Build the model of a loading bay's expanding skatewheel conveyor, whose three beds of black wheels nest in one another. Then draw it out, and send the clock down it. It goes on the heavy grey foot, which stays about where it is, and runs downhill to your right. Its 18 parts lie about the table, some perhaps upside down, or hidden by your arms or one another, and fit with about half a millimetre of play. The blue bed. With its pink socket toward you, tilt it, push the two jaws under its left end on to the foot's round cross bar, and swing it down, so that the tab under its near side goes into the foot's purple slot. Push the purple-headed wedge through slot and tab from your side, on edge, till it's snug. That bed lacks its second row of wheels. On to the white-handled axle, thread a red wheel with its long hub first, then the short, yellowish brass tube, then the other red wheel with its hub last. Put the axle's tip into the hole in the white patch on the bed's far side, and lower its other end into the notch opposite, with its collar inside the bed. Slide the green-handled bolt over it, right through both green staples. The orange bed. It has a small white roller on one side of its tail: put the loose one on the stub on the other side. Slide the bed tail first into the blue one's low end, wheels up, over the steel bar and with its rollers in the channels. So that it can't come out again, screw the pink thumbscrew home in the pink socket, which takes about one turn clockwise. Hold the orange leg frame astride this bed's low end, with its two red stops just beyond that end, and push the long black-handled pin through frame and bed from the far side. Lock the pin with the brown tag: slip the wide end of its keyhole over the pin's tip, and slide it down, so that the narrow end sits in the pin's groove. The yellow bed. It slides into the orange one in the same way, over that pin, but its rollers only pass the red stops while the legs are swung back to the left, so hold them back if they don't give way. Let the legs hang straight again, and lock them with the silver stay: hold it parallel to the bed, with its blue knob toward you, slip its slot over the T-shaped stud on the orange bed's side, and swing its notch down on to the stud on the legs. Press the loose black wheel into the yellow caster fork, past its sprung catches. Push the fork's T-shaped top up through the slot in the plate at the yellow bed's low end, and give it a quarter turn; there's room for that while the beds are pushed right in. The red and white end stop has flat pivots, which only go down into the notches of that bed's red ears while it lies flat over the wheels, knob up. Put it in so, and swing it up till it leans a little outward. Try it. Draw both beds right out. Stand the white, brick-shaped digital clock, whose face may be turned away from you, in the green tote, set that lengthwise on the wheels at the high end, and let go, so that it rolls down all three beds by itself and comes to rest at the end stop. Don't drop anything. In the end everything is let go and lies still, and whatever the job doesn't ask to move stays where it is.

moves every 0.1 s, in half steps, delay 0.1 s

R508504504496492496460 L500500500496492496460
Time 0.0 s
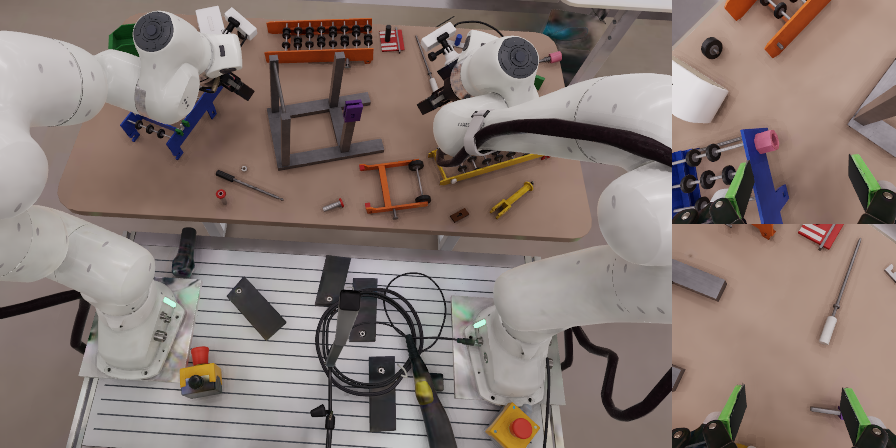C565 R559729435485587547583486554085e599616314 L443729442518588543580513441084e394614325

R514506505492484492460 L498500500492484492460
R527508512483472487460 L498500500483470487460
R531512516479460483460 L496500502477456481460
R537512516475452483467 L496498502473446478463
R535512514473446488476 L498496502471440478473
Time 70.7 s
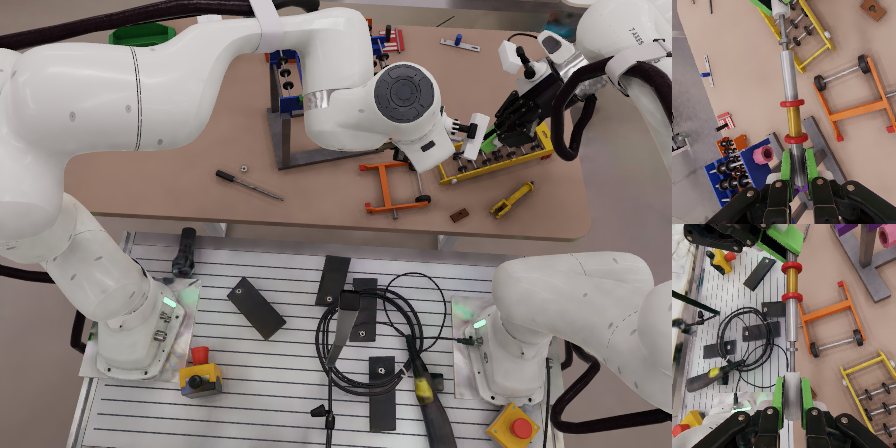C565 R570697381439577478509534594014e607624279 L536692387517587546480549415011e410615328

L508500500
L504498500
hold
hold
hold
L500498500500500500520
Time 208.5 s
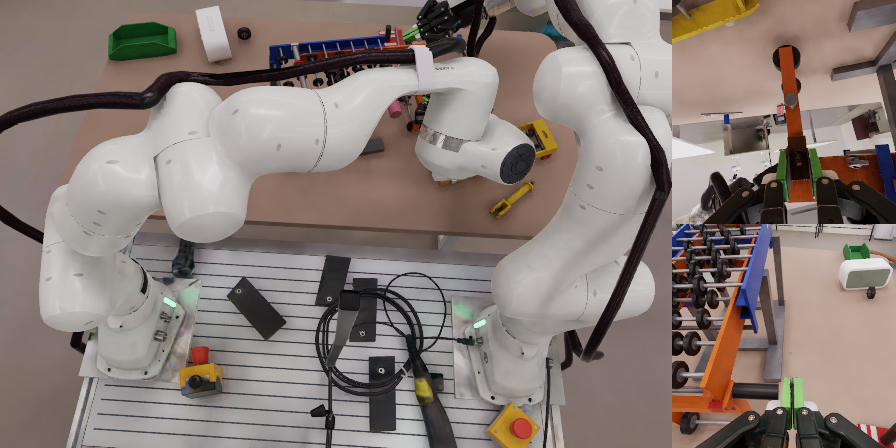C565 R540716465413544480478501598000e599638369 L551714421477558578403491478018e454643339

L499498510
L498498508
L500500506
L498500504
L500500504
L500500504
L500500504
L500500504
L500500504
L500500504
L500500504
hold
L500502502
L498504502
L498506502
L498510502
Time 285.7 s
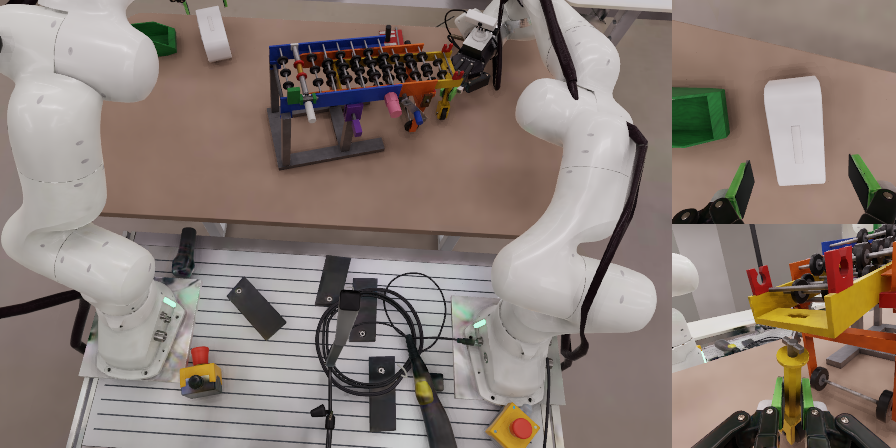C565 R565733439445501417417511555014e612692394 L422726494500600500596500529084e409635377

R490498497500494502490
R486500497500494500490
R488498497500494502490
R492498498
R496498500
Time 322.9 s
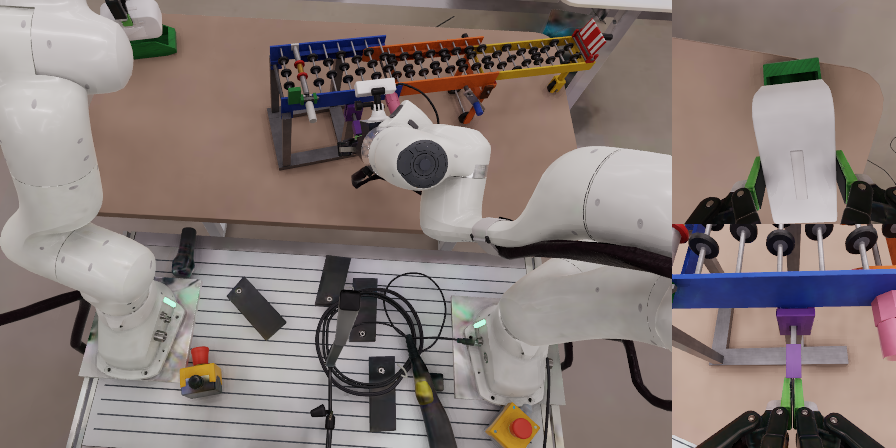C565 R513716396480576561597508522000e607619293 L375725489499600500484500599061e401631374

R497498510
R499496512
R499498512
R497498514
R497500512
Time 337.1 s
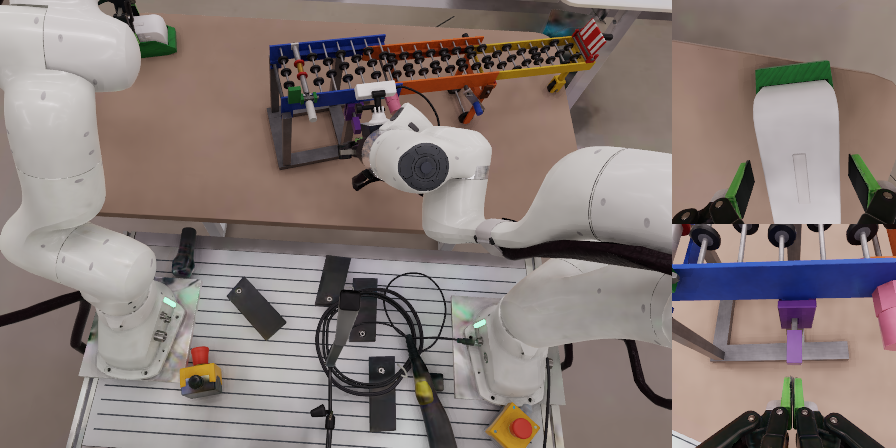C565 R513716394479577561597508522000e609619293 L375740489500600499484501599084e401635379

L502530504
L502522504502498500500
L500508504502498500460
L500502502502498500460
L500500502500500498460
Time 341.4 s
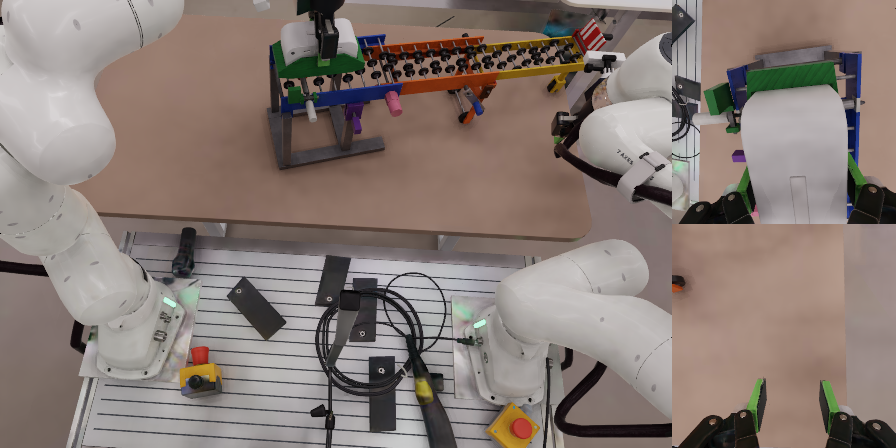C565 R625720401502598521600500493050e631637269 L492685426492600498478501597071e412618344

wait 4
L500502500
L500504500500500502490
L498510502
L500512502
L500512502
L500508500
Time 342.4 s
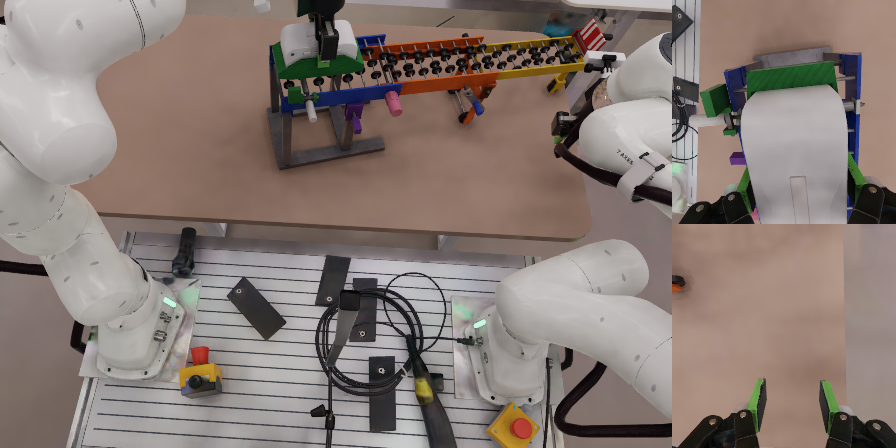C565 R625720401502598521600500493050e631637269 L492686426491600498477500597071e412618344

L500508500
L500506500
hold
hold
hold
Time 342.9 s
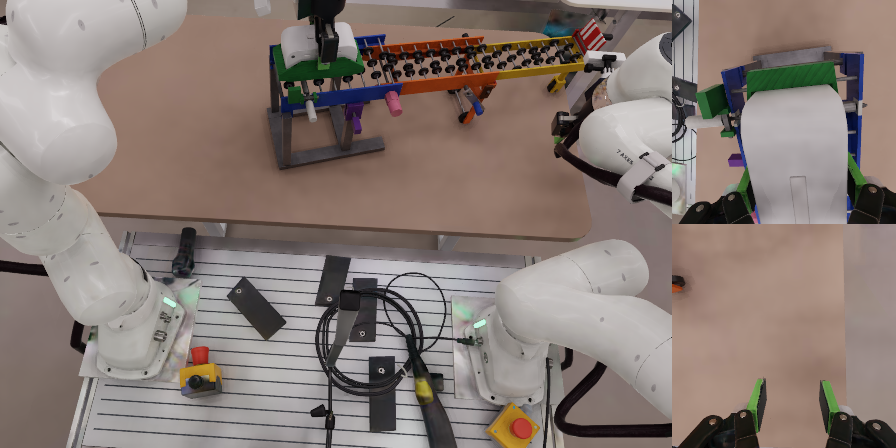C565 R625720401502598521600500493050e631637269 L492687426491600498478500597071e412618344

hold
L500500500500500500514
L500500500500500500513
L500500500500500500513
L500500500500500500507
L500488500
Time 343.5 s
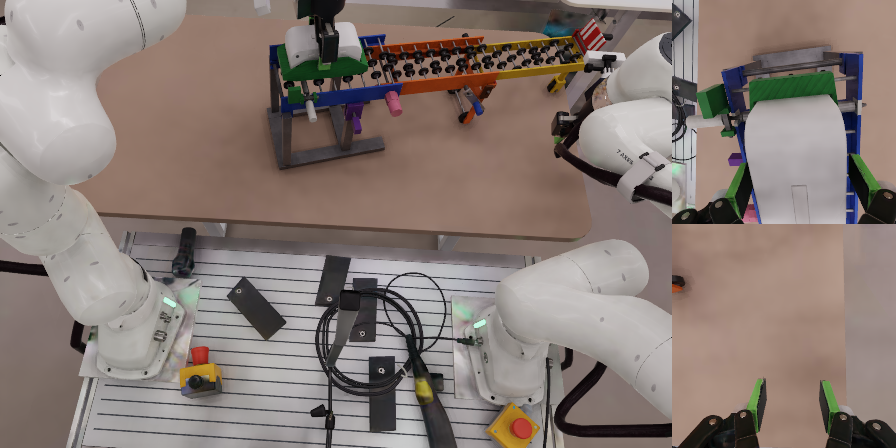C565 R625720401502598521600500493050e631637269 L492687426491600498478500597084e412618344

L500476500
L498448498
L498434498
L500424500
L502428500
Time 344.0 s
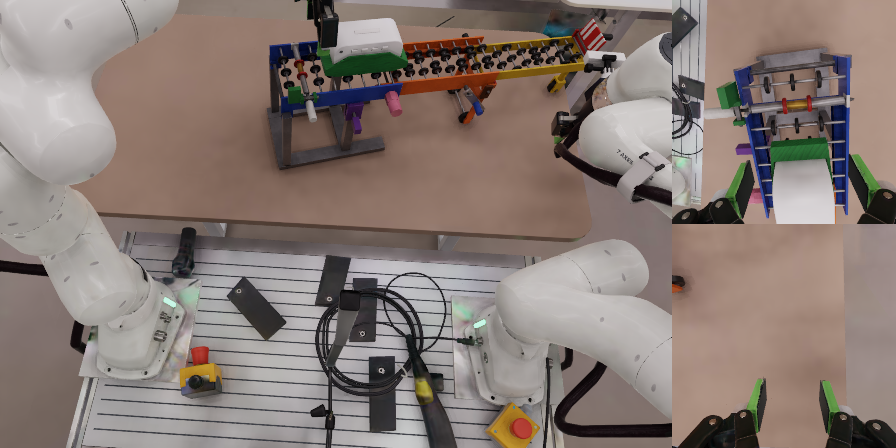C565 R625720401502598521600500493050e631637269 L492675426492600498477500597084e413618344

L504430502
L502428500
L500444500
L500462500
L502488502
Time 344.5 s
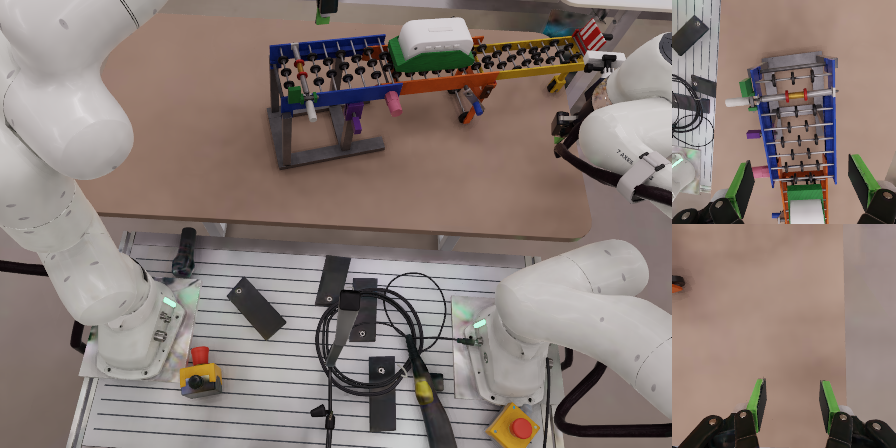C565 R625720401502598521600500493050e631637269 L492658426491600499477499597084e416620347

hold
hold
hold
hold
hold
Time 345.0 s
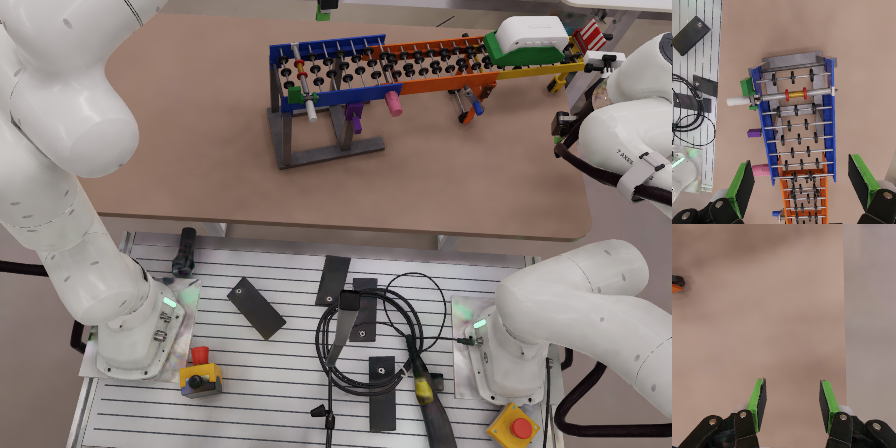C565 R625720401502598521600500493050e631637269 L492657426491600498477500597084e417621347

hold
hold
hold
hold
hold
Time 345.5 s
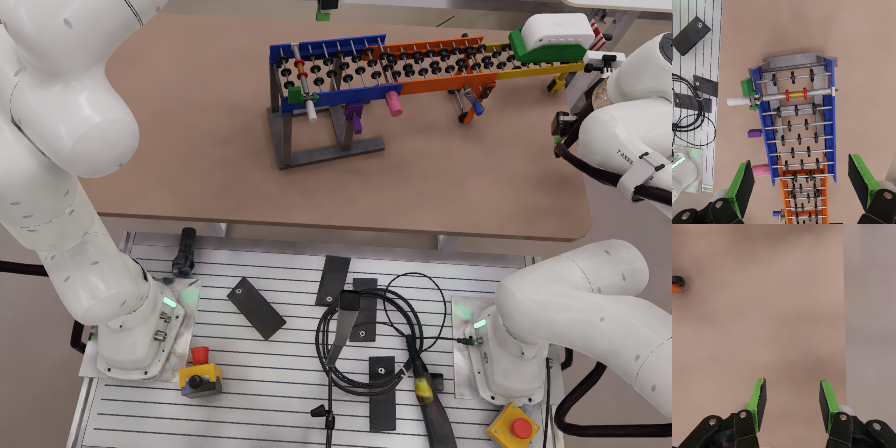C565 R625720401502598521600500493050e631637269 L492657426491600498477500597084e417621347

hold
hold
hold
hold
hold
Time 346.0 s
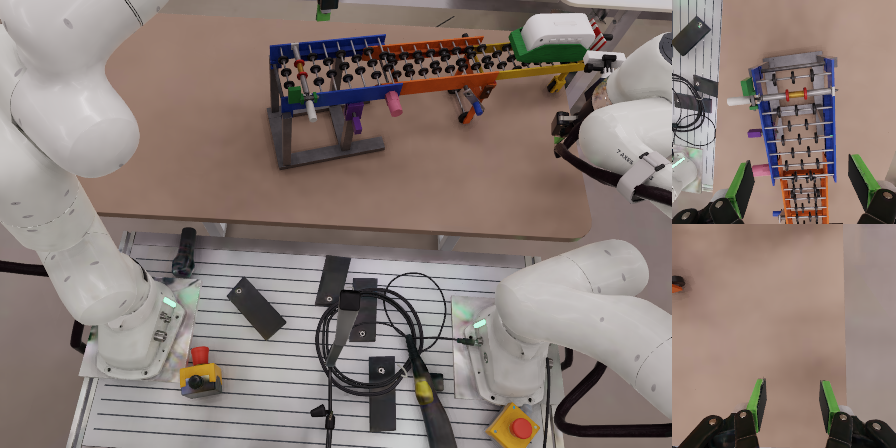C565 R625720401502598521600500493050e631637269 L492657426491600498477500597084e417621347

hold
hold
hold
hold
hold
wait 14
done
